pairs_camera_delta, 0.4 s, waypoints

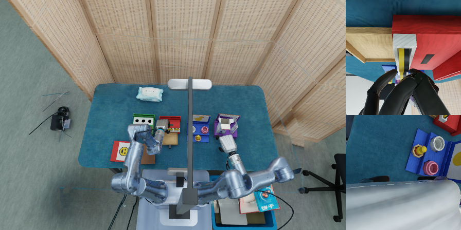R 286 179 1258, -43 19 88, -24 -97 9, 46, tips -10 93 121, -25 129 143, -25 80 84, -39 82 69, -57 80 62. L -26 100 1429, 70 32 64, -2 -88 47, 23, tips 25 94 112, 55 113 139, 46 80 85, 53 84 62, 67 80 48. Camera 1366, 0 -47 -88

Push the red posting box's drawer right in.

R: position x=-52 y=+8 z=+19 rotation rx=+4.8 ry=+2.4 rz=-12.4 grip=+7 thumb thumb_x=+0 thumb_y=+1 thumb_z=-1 index index_x=+0 index_y=+0 index_z=+0 | L: position x=-16 y=-25 z=-40 rotation rx=+1.4 ry=+0.2 rz=+5.0 grip=+6 thumb thumb_x=+0 thumb_y=+0 thumb_z=-1 index index_x=+0 index_y=-1 index_z=+0
